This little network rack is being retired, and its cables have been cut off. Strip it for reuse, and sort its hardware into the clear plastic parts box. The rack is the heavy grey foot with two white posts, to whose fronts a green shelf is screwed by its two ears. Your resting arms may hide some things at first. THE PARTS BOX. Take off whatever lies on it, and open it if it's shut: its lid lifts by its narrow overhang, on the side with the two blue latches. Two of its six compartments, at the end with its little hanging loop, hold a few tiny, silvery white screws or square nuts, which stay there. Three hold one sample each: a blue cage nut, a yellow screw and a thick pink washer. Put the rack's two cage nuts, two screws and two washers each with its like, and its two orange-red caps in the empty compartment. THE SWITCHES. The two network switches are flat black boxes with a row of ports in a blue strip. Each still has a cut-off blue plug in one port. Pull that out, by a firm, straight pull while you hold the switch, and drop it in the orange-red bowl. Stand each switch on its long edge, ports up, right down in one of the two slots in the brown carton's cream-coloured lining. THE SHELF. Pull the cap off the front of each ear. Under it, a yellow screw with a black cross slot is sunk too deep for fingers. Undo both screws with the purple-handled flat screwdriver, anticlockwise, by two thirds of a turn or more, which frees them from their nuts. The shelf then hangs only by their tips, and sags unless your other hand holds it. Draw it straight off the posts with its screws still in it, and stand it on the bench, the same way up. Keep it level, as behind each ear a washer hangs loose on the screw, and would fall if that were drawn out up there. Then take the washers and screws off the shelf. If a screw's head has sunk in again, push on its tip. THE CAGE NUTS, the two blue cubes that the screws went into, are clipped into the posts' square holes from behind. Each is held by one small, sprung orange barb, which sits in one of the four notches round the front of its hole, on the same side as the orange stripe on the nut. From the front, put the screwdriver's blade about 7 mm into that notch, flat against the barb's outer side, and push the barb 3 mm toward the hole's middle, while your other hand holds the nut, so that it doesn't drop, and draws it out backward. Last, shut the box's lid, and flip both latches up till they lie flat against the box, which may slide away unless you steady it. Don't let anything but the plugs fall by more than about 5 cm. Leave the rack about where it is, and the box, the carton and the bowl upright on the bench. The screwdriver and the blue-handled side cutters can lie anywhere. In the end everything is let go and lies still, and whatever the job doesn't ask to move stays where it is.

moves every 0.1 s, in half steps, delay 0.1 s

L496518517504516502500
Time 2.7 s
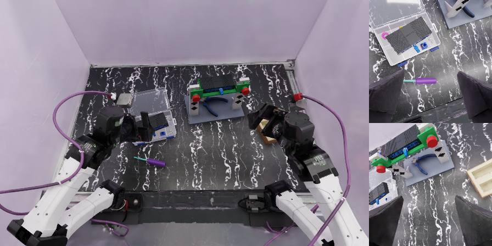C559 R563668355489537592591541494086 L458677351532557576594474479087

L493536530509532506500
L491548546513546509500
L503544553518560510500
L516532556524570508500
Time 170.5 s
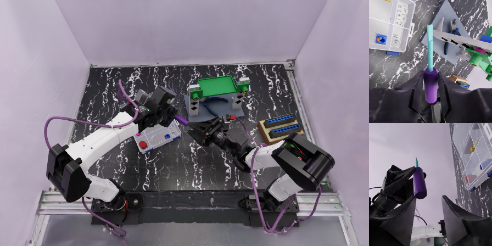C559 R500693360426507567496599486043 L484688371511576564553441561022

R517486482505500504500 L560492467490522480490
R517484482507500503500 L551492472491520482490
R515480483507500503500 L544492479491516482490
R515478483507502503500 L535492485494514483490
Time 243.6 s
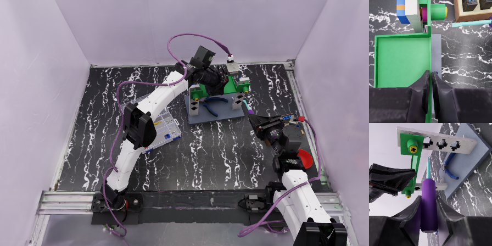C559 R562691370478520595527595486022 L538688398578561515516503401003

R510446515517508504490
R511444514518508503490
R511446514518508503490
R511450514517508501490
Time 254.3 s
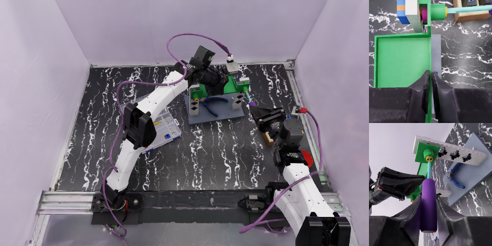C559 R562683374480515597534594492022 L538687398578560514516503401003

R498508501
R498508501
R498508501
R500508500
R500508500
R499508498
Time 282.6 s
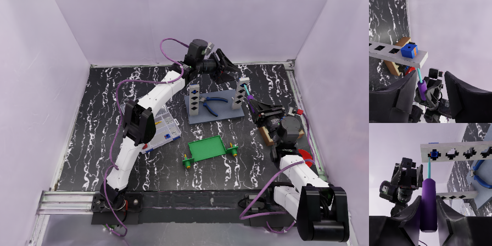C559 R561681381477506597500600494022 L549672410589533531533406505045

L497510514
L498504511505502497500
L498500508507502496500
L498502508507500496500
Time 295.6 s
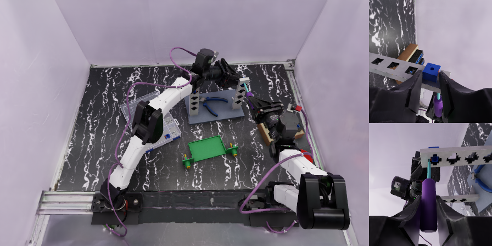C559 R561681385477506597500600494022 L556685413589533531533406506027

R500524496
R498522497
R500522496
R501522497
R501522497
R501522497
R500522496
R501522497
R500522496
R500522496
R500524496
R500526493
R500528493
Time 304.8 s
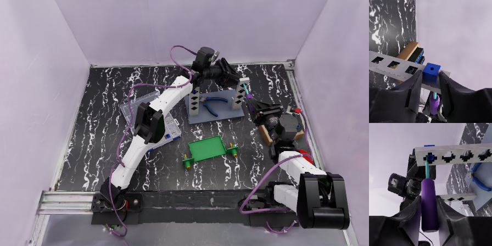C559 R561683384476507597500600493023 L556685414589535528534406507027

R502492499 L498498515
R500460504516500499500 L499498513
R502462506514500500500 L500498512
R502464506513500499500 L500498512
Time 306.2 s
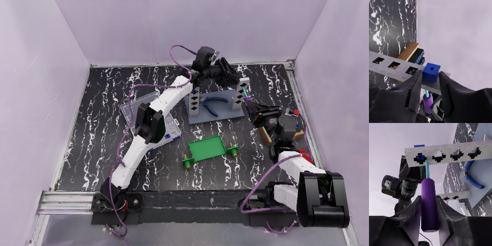C559 R561687383476512596500599488022 L556685414589536529535407508027

R501476502509500499500 L500498512
R499476503509500499500 L500498512
R498478501509500499500 L500498512
R498480501507500500500 L500498512
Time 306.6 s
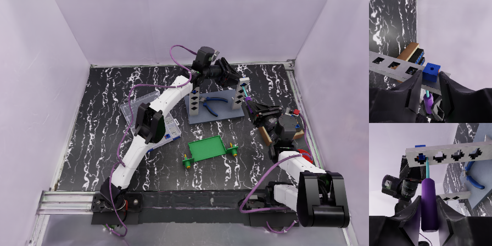C559 R561687384477511597500599489022 L556685414589536529535407508027

R500484500507500500500 L500498512
R500488500 L500498512
R500490500 L500498512
R499496498 L500498512
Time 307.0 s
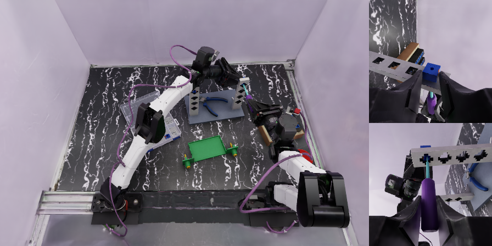C559 R561685384477508597500600492022 L556685414589536529535407508027

L500498512
L500498512
L500498512
R500504500 L500498512
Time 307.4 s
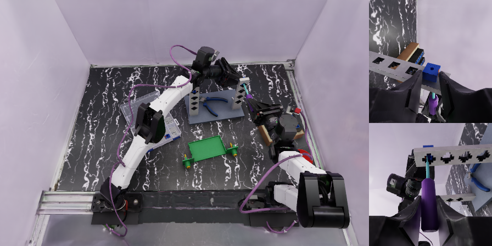C559 R561684384477507597500600493022 L556685414589536529535407508027

R500504500 L500498512
L500498512
L500498512
L499498510
L500498512
L500498514
L498498515505498497500
L499498517506496498500
L499498513
L497492502500500500500
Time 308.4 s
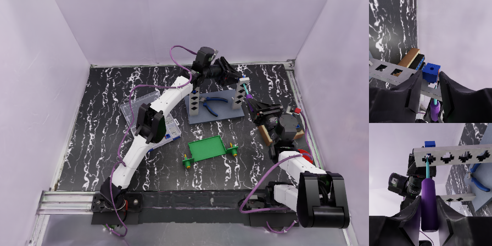C559 R561684384477507597500600493022 L556687418587535534535406507027

L496480493
L495474489499506498500
L494474487498508497500
L495480484496508498500
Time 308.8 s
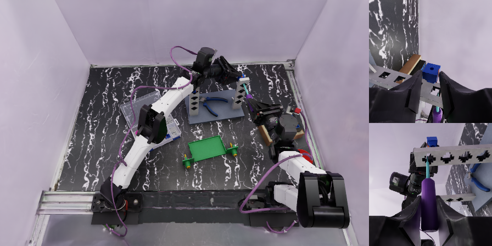C559 R561684384477507597500600493022 L556687421586534539535406506027

L495488484494508499500
L495488482494510499500
L497488481494510499500
L498486478494512499500
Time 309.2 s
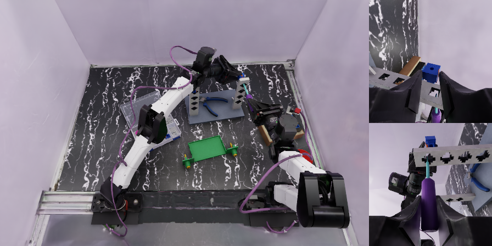C559 R561684384477507597500600493022 L556687421585534540535406505027

L499486477494512499500
L497482476496512498500
L496484474494512499500
L497486473494512499500
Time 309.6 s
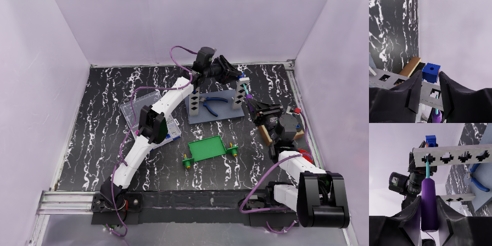C559 R561684384477507597500600493022 L556688422585534540535407506027

L497466476498510497500
L498456482501508494500
L496456486503506493500
L497460492504504495500
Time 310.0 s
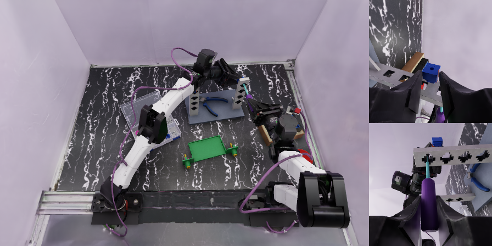C559 R561684384477507597500600493022 L556690419586536535536407508027

L496468498
L498480504
L499500506
L499508506
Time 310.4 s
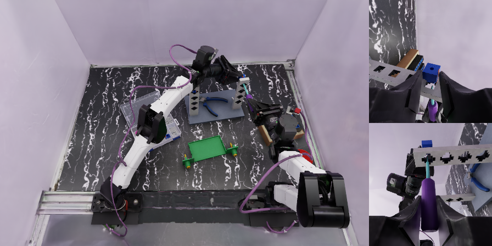C559 R561684384477507597500600493022 L556685418588534534534406506027

L499508506
L499508506
L499508506
L499508506
L500506504
L502506503
L501506502
L502506503
R501502490498500501490 L499506503500498500490
R503502482 L497504502
R505502473 L494504502
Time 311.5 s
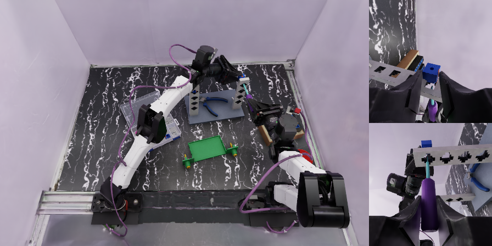C559 R561684384477507597500600492022 L555685418588534535534406506027

R505502466 L490494499
R499506458 L486472497
R496512448 L485454498507500496490
R480514453498498485490 L483448496508500495490
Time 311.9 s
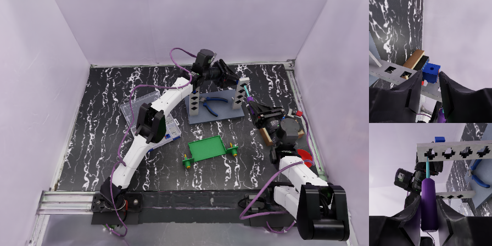C559 R561683379477506597500600494022 L554691418586537534536407509027

R467516462499498472490 L483450496507500496490
R456520478499498458490 L480462494
R455526486498502449490 L479468492
R462522493501506442490 L476472489
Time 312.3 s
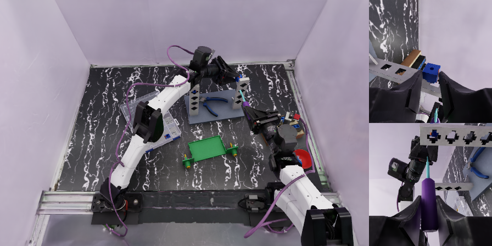C559 R555683373474506596510599496022 L552686419586536535535407508027

R466508495506508439490 L475470487
R470496498511508439490 L474460486505504497490
R473494498514508439490 L475454483507504496490
R473494498514508439490 L473446477506506494490
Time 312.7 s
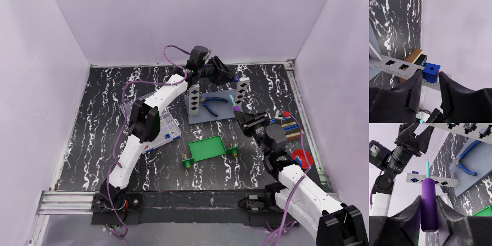C559 R546685371473512596535594498022 L548685418586537536536407509027

R473494498513508438490 L469442470504506495490
R471494499513508438490 L469434463504506495490
R474492500513508438490 L469430458505506497490
R474496500513508438490 L467430455505506497490
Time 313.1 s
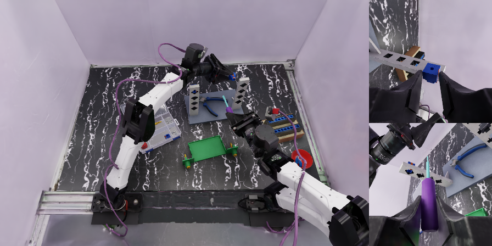C559 R539684369475512596558582505022 L544679416586536537536407509027

R476496499513508438490 L466434453505506497490
R473494498514508439490 L456450442506514506490
R472488497515508441490 L449462435507520515490
R473488498515508441490 L440478424509528525490
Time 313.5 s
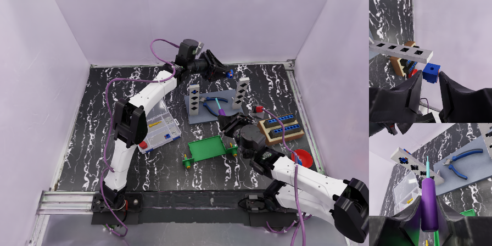C559 R532686368477515596578562509022 L539669410586535537536407505027

R473486498514508444490 L434496411510532534490
R487484501513508456490 L447510424505530530490
R486484500513508456490 L446516418504532533490
R483484499513506456490 L444520415505534535490
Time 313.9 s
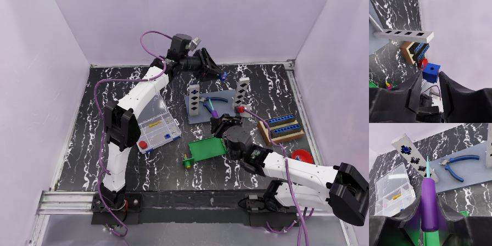C559 R526686366480516597591541512022 L531665402585542531546412493027

R483484499510504463490 L451516427502528529490
R477484498510504460490 L445498421507532529490
R479484497512504459490 L439484415511534529490
R481484496510504463490 L449484426509530525490
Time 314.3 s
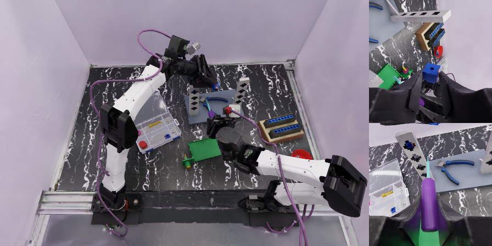C559 R522686366483516597596524513022 L524668394581554523558420485027

R477486498509502466490 L441486419508532528490
R479484504510504468490 L437492415509532532490
R482484505509504473490 L446500425505528527490
R483488511507504481490 L436508422506528532490
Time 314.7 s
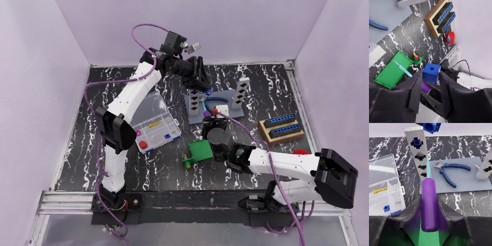C559 R517686366485516598599507514022 L517665386576562516564429471027

R486486516505504490490 L429512422508530535490
R491482515504504495490 L441512433505526530490
R492482517 L432522441508528531490
R495484515 L425534445509530532490
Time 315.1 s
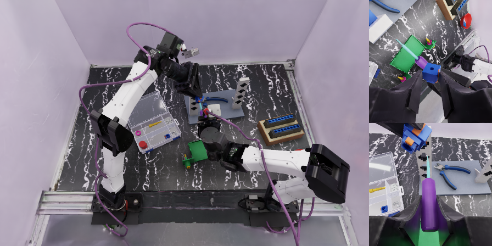C559 R514686367485516598599501515022 L509666378569571512569440460027

R496486512 L435536453507526529490
R499488510 L426548454505528535490
R503488508 L419554459505530537490
R503488508 L433550465500524531490
